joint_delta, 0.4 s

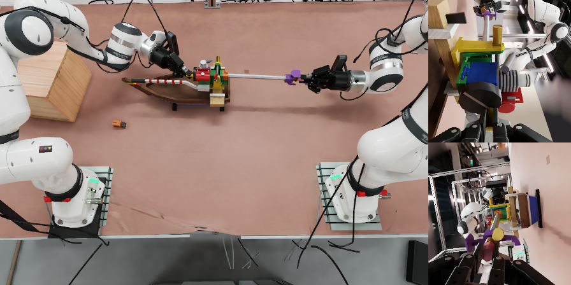R joints -11 26 -6 -143 79 84 -68, 388 -356 162, 8 100 2, -20 3 -98, 18. L joints 10 54 -33 -100 -55 94 49, 409 97 176, -62 -79 3, 4 1 100, 12. Camera -225 8 1027, 37 -1 -93, -2 -100 0

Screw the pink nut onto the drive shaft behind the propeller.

R499507501506495495498482 L500500500500500500500488
